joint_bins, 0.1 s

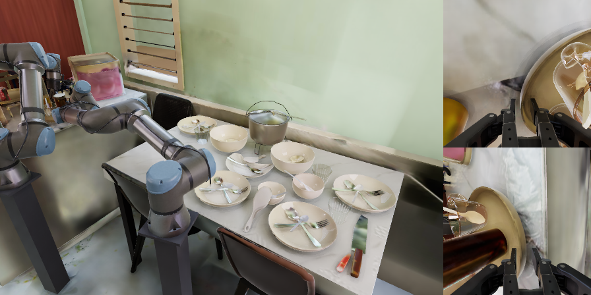R joints -24 -167 -24 -37 96 85, 526 531 71, 20 63 -75, -22 -71 -67, 28. L joints -52 -136 -61 -89 100 61, 613 743 77, -31 -5 -95, -40 -90 18, 27. Camera -670 -816 769, 82 28 -50, 33 -94 0

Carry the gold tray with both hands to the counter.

128 132 122 130 128 128 79 128 128 131 125 128 128 78
